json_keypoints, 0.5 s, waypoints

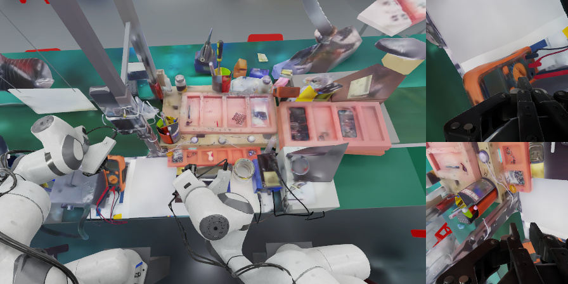R 317 72 289, 59 31 -74, -80 23 -55, 20. L 380 413 190, -10 -13 -99, -89 45 3, 0. Camera 75 -38 1141, 40 0 -92, -3 -100 -1
{"right": {"points": [245.9, 34.6, 377.5, 333.4, 67.3, 299.6, 301.1, 76.4, 277.5]}, "left": {"points": [392.1, 428.1, 308.1, 371.0, 417.0, 190.1, 388.9, 408.1, 189.4]}}

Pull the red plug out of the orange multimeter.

{"right": {"points": [245.1, 93.4, 348.2, 326.4, 145.2, 273.9, 292.5, 148.2, 250.4]}, "left": {"points": [404.1, 427.5, 286.9, 383.3, 414.9, 169.0, 401.4, 406.4, 168.4]}}
